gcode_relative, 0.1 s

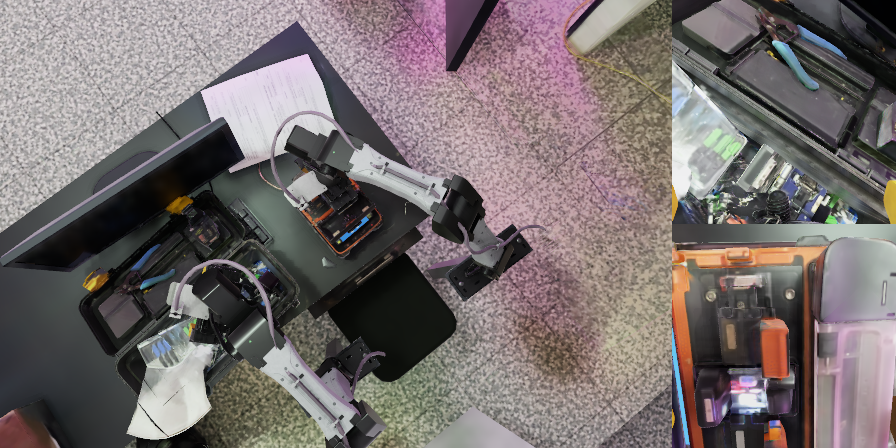R 369 -5 123, -3 22 -97, 100 6 -2, 94. L 305 335 259, 47 43 -77, 67 -74 -1, 93. Camera 168 108 1429, 9 -7 -99, -59 -81 0

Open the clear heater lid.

T1 G91 G1 X-0.5 Y0.0 Z-3.2 A-0.1 B0.2 C0.0 S94.0
T2 G91 G1 X0.0 Y0.0 Z0.0 A0.0 B0.0 C0.0 S94.0
